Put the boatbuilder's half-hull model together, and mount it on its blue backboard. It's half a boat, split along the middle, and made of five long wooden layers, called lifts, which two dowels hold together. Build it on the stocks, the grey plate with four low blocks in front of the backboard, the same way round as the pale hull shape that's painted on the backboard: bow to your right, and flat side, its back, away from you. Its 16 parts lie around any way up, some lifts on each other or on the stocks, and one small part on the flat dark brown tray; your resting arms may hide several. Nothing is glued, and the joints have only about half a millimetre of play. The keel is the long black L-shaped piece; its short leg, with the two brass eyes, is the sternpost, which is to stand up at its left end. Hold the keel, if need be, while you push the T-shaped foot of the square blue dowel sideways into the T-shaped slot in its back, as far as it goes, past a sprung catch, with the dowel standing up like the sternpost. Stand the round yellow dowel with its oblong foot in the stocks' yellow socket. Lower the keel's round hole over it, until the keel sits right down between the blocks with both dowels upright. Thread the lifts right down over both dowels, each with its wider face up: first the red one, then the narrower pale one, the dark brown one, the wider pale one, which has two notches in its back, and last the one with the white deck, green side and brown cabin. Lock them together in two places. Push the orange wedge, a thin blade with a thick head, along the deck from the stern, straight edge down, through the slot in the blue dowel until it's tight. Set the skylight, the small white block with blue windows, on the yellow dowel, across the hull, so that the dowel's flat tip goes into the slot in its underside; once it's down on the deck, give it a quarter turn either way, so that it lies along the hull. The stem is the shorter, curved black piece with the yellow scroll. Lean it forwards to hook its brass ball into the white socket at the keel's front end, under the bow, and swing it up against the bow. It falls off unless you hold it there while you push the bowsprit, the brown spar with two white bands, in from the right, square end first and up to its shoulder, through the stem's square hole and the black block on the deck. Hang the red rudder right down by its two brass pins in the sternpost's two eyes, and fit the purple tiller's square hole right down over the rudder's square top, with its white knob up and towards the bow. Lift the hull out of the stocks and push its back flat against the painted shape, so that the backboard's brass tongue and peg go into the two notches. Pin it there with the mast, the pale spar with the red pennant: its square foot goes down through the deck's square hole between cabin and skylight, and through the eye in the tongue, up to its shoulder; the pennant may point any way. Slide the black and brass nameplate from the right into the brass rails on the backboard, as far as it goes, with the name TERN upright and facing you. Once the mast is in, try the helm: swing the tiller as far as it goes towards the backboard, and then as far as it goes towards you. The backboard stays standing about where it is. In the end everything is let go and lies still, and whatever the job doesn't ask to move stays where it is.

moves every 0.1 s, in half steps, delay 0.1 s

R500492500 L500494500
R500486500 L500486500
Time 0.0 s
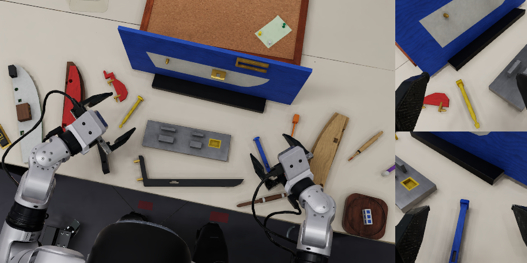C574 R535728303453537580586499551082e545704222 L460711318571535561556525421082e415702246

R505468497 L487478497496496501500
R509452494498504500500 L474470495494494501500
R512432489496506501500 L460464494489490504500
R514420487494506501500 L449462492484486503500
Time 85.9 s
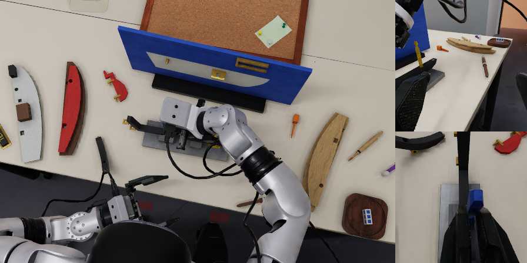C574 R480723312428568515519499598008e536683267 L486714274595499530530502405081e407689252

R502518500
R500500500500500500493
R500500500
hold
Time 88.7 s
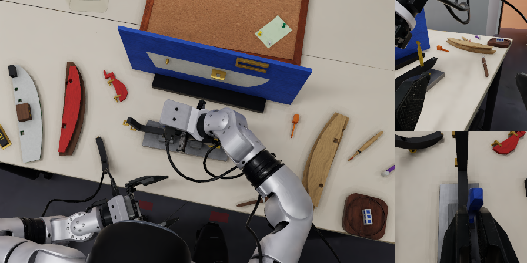C574 R480723312428567518520496598008e537683266 L486714274595499530530502405081e407689252

R498500490495496503493
R498502490495496503493
R500500500500500500493
R500500500500500500493
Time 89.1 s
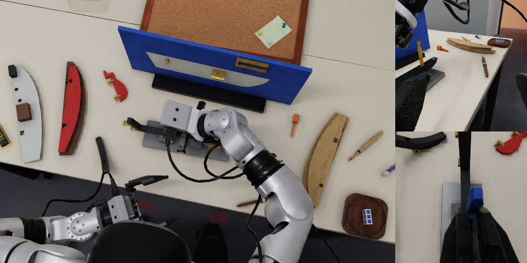C574 R480723311427567516519498598008e537684266 L486714274595499530530502405081e407689252

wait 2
R500500500
R500500498498500500493
R498500498
R497500497494500501493
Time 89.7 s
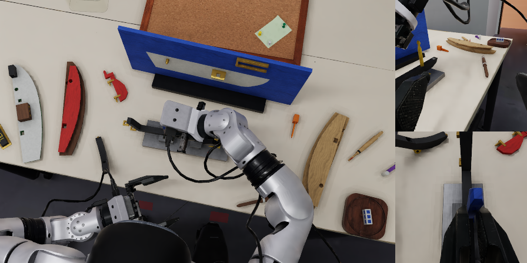C574 R480723310427567515519498598008e537684266 L486714274595499530530502405081e407689252

hold
hold
hold
hold
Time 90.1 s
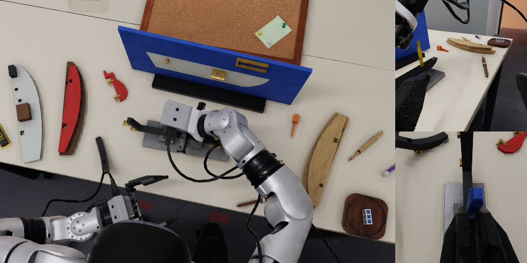C574 R480723310427567515520500598008e537684266 L486714274595499530530502405081e407689252

R498500498
R498502498
R498504498
R498506498
R498508500
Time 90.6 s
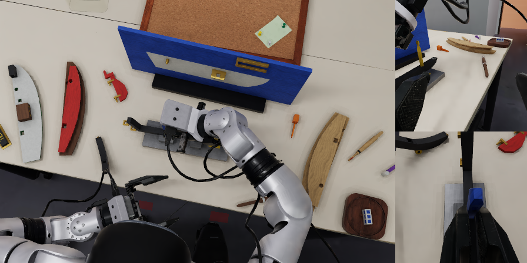C574 R480724310427567514520501598008e537684266 L486714274595499530530502405081e407689252

R498510500
R498512500
R498512500
R498512500
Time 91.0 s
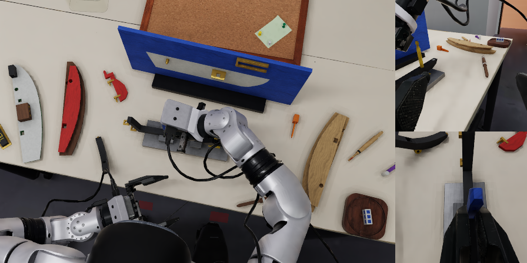C574 R480725310427567514520502598008e536684266 L486714274595499530530502405081e407689252

R498510500
R498508500
R498504500
R498504500
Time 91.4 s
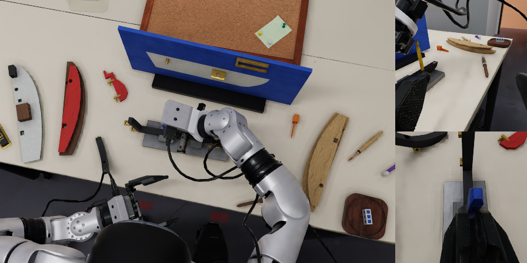C574 R480726310427567513520502598008e536684266 L486714274595499530530502405081e407689252

R498504500
R498504500
hold
hold
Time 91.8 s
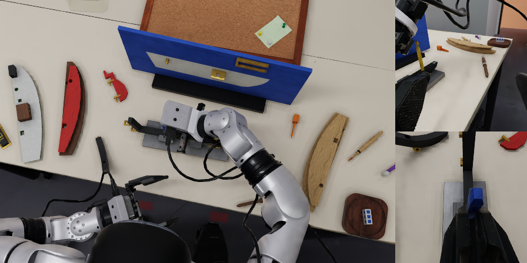C574 R480726310427567513519502598008e536685266 L486714274595499530530502405081e407689252

hold
hold
R500502500502500500514
R500502500500500500513
R500500498500500500510
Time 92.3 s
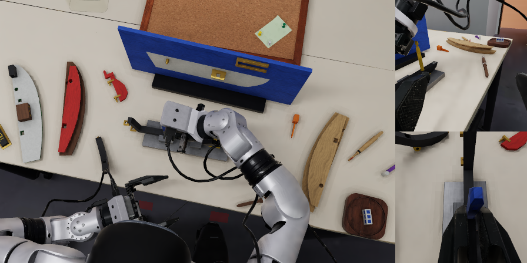C574 R480726310427567513519502598014e536685266 L486714274595499530530502405081e407689252

R499494504
R501494504
R501494504
R501494504
R500496502
R504492501
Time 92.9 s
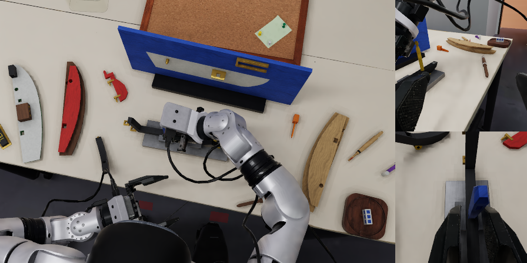C574 R480727310427567513519502598019e536685266 L486714274595499530530502405081e407689252

R510488500
R520480498
R525474493
R525470491
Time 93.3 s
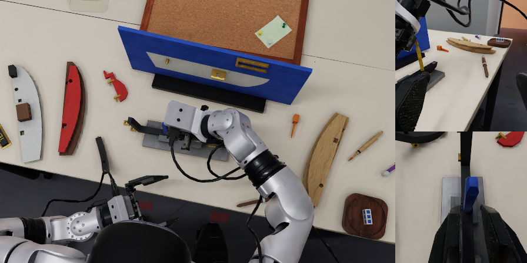C574 R483725311428568515520500598019e538684265 L486714274595499530530502405081e407689252

R520472490
R510482492
R501490494
R497496497
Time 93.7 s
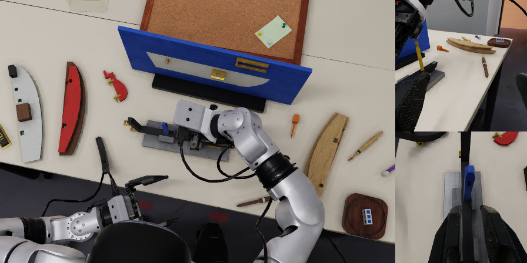C574 R487721310428567515520500598019e541682264 L486714274595499530530502405081e407689252

R498498498
hold
hold
hold
hold
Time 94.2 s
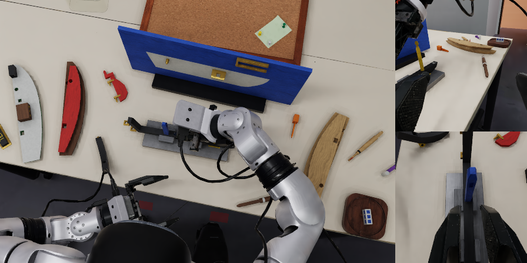C574 R486721309427567514519500598019e541682264 L486714274595499530530502405081e407689252

hold
R519492492501506504540 L487502515493496506472
R538486486504510509540 L474506530488492511472
R556480474505514515540 L457510548481486514484
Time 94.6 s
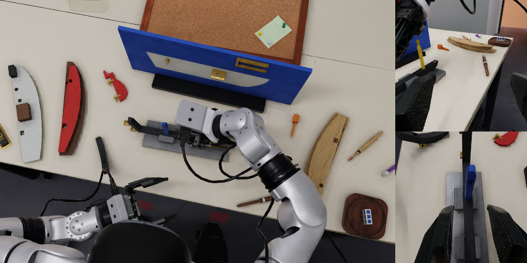C574 R489720309427566515521501598043e543682262 L485714275595502531531501405062e406688252

R559474469509516521529 L451512556477482515500
R585462459514524528516 L430516576468476523500
R598450450519530533505 L417516591463470526500
R613440447524538534500 L403520602460464531500
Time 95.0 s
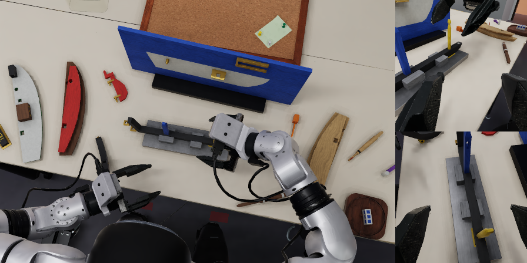C574 R504718302423557528536502593080e554682247 L475717286590518540542492409054e403679254

R610430448528538535500 L401520603460460531500
R610426448529540533500 L399518603458458533500
R612422450531544530500 L397518602454456534500
R601428454528540527500 L399516593448456534500
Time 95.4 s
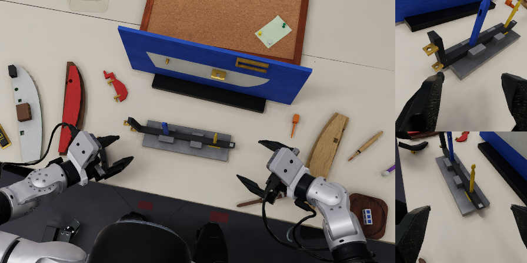C574 R526711290425540553559502581080e562674224 L458720303573546550563482424054e403666257

R589426465531538522500e492440451 L400516587442456535500
R569442477526528517500e492464471 L404514578440458537500
R552452487521520510500 L407514571441460541500
R529466500515510503500 L406514569446454544500
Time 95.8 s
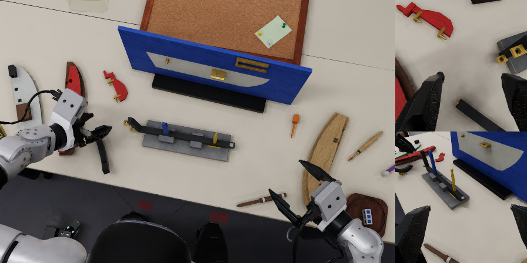C574 R540702283435523572575502566080e561663214 L445723318550575544581477447054e406664263

R516490497504506501500 L399508575455446546500
R506500499 L406500559464442542500e569518575
R505508495 L418498536469444537500e571510563
R505510495 L435488522481454525500
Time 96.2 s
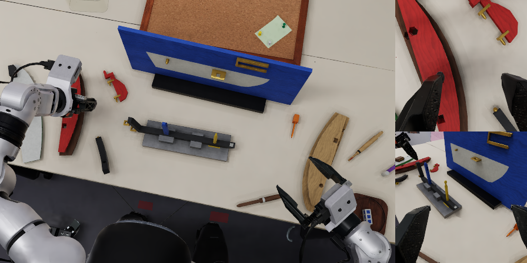C574 R542698283437518576577500564080e561661214 L433726329519593530596489475054e417668277

R505510495 L457482519489468517500
R503508495 L468486511496480509500
R501508496 L481490506499490506500
R502504498 L489488506
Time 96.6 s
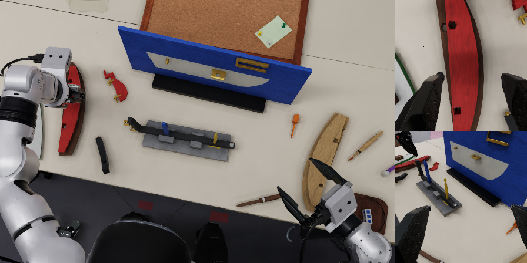C574 R543699283437519576577500564080e561661214 L427726331505597525600497491054e424668283

L495488507
L495488507
L498488509
L497488507
